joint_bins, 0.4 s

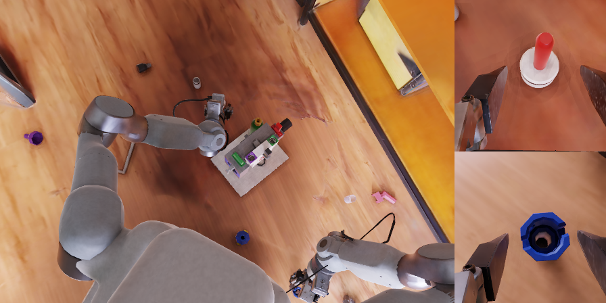R joints 8 50 -123 95 -34 23 -27, 68 -296 58, -50 -3 -87, -6 100 0, 57. L joints 16 -57 72 -69 -112 -19 -44, 539 249 45, 60 20 -77, 36 -93 4, 58. Camera 122 3 1427, 19 10 -98, 46 -89 0

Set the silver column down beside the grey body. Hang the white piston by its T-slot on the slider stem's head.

128 128 128 128 128 128 128 141 136 119 139 148 149 111 139 145
